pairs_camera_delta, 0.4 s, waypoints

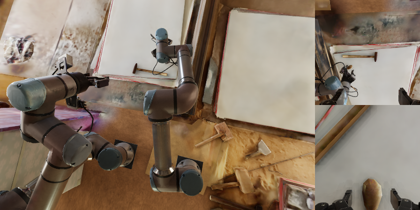R 57 -370 1182, 11 19 98, -47 -85 22, 66. L -257 -122 639, 22 -33 92, -97 -21 16, 88. Camera 1136, -11 -19 -98

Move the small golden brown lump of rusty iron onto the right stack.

R: position x=+2 y=+4 z=+20 grip=-1
